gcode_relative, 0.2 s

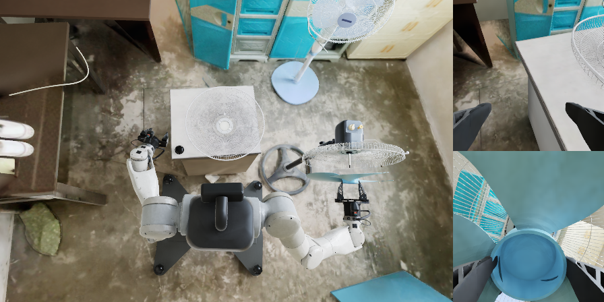R 148 -645 218, 100 -5 8, -7 -95 31, 71. L 454 303 100, 78 -22 -59, -27 -96 1, 82. Camera -23 39 1409, 27 -7 -96, -3 -100 7

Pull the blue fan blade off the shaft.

T1 G91 G1 X0.1 Y0.2 Z0.7 A0.0 B0.0 C0.0 S30.5
